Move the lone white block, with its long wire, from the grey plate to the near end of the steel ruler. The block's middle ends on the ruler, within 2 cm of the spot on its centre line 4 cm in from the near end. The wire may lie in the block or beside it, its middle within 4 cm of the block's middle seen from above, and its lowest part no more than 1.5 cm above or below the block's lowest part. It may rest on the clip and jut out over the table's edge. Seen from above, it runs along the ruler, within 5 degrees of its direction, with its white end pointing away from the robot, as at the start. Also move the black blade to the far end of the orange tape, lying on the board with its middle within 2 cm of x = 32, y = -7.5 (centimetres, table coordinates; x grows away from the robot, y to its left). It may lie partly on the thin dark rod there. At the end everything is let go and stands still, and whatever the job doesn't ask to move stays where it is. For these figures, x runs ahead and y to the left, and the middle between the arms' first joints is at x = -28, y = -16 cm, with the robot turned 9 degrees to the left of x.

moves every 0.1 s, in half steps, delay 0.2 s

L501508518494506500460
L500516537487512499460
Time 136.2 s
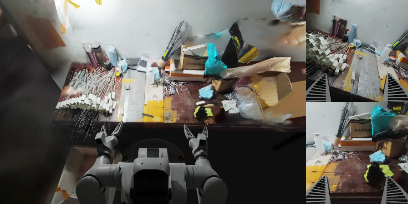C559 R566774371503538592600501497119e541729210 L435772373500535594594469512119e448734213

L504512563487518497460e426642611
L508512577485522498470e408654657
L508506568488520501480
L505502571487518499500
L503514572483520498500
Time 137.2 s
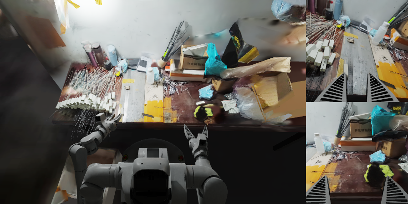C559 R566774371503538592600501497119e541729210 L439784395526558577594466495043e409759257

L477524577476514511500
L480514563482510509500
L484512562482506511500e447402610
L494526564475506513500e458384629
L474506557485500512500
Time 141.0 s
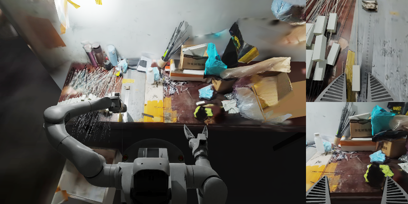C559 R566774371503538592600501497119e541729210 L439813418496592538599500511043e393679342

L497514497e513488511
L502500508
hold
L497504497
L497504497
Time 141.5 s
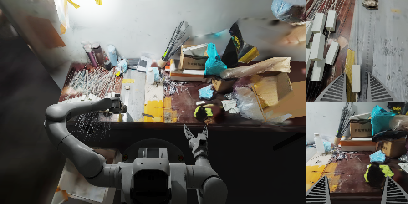C559 R566774371503538592600501497119e541729210 L439815418496592538599500511043e394678343

L497504497
L497504497
L497504497
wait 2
L500502500500500500466
L500502500500500500466
L499502498500500500484
L500500500500500500495
L500500500500500500494
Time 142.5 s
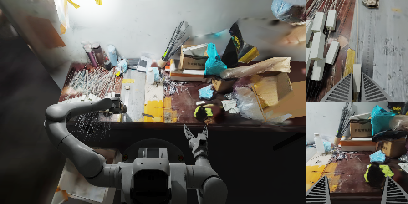C559 R566774371503538592600501497119e541729210 L439815417495592538599500511015e394678343

L500500500500500500494
L500500500500500500504
hold
L501490496
L502480493
L507464481500504500500
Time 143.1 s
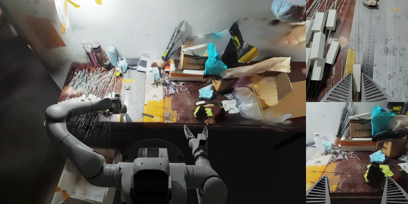C559 R566774371503538592600501497119e541729210 L439815417495592538599500511015e394677342

L515454469500508500500
L521466461500510500500
L522480465502510499500e494476487
L517488471502508499500e500478494
L518490491504506499500
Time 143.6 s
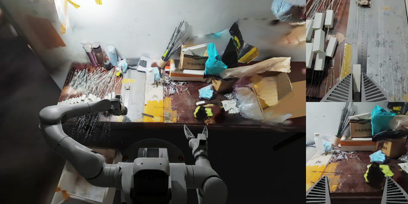C559 R566774371503538592600501497119e541729210 L442810407498593537600501505015e391675339

L513504494502506499500
L508510492
L505514495
L502514499e516492512
L500510500e518486512
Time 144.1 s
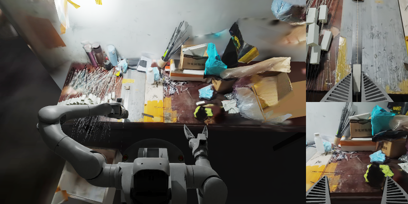C559 R566774371503538592600501497119e541729210 L445810405499592538600500501015e391673339

L505496509
L502500508
L501504502
L500506500
L500506500e513492511
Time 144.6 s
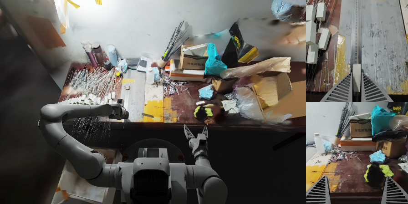C559 R566774371503538592600501497119e541729210 L445813405499592538600500500015e393672341

L500506500e515488510
L502496508
L502496506
L501498504
L501498504
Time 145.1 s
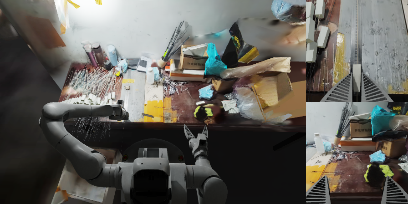C559 R566774371503538592600501497119e541729210 L445814405499592538600501500015e395671342

hold
hold
hold
L501498502500500500532
L500498500500500500532
L500498500500500500519
